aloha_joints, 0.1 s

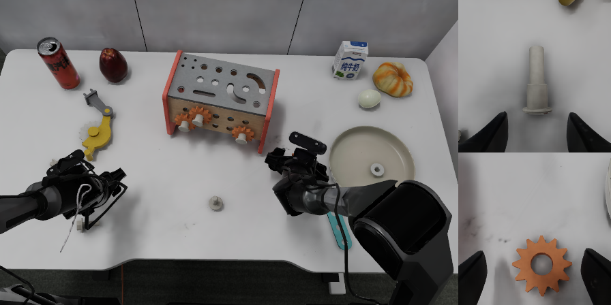R joints 41 114 -45 89 -36 -37, 359 -183 34, 66 -22 -72, -36 -93 -4, 72. L joints -20 90 -30 34 25 -92, 250 271 39, 26 14 -96, 67 -74 7, 44. Camera -2 -5 851, 41 -1 -91, 3 -100 3
[-0.350, 1.580, -0.532, 0.592, 0.445, -1.614, 0.44, 0.712, 1.988, -0.784, 1.558, -0.637, -0.649, 0.72]

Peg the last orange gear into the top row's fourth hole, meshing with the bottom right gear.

[-0.349, 1.637, -0.561, 0.600, 0.452, -1.627, 0.44, 0.693, 2.034, -0.801, 1.554, -0.630, -0.653, 0.72]
